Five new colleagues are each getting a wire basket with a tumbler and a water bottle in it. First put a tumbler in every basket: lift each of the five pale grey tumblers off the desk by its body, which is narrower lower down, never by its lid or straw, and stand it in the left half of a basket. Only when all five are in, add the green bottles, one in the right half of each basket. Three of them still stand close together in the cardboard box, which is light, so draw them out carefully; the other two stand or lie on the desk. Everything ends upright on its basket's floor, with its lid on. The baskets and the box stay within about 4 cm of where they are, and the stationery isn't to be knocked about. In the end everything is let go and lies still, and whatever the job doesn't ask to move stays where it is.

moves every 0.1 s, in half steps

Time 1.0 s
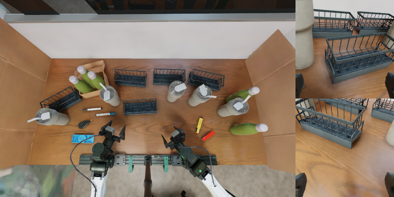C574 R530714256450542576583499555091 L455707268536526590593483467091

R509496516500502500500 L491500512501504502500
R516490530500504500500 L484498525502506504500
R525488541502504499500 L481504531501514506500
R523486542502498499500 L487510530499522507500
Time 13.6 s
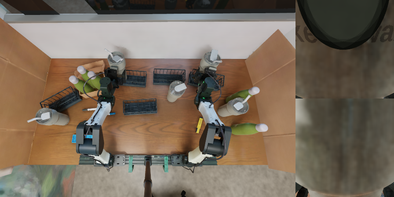C574 R591695351528524593596498471081 L452697354521525594598497479081

R507472517508504498490 L500474516509498500490
R506488515506502499490 L500488516505498502490
R505498513504502498490 L500498513503500501490
R504508511500502500490 L500508512
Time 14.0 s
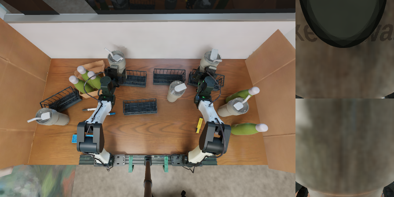C574 R592696353529523593596498471081 L452697356521524595598497480081

R505506509 L499506507
R503504505 L500506504
R503504505 L499506503
R503504505 L499506503
R503504505 L499506503
R502504504 L499506503
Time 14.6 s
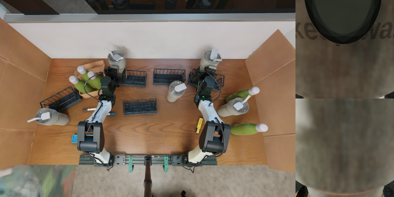C574 R592696353529523593596498471081 L452697356521523595598497480081

R502504504 L499506503
R502504504 L499504503
L498504501
L499504498
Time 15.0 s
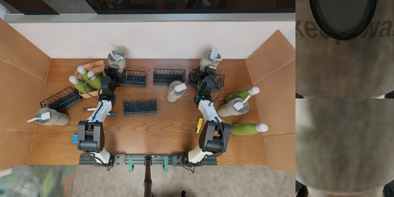C574 R592696354529523593595498470081 L452698357521523595598497480081

L499504498
L497504499
L497504499
L499504498
L499504498
L497504499
L497504499
L499504498
L499504498
L497504499
L499504498
hold
L497504499
L499504498
L499504498
R502478508509500500490 L498476508507498501490
R504454516519500497490 L496450518516498500490
R503460519520500496490 L497454520519498501490
R504464516520500496490 L498456517521500500490
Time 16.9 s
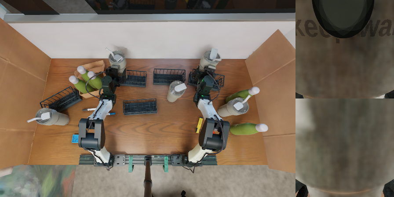C574 R593700356530524593595499470081 L452702358521524595598497480081

R500466504524500494490 L498450505530500500490
R498456492532500492490 L499452494533500498490
R497476481529500491490 L498482480527500499490
R495502478519500492490 L496516477513500500490
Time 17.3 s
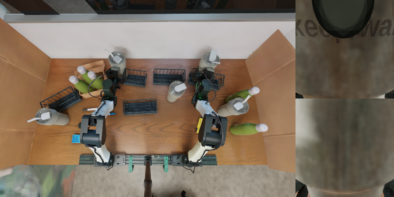C574 R593703355530514594595500470081 L452703358521512597598499479081

R496510480512500493490 L497520479509500500490
R496500484511500494490 L498506483509500500490
R496484489512498493490 L498486488513500500490
R496492489510498492490 L499488489511500499490
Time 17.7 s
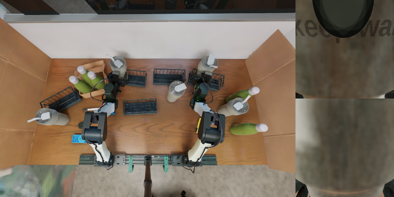C574 R592707354530511595595501469081 L452709356521511597598499479081

R496498489508500493490 L499494489507500501490
R496498489504500495490 L499494489
R496504489 L499500489
R496508489 L500506487
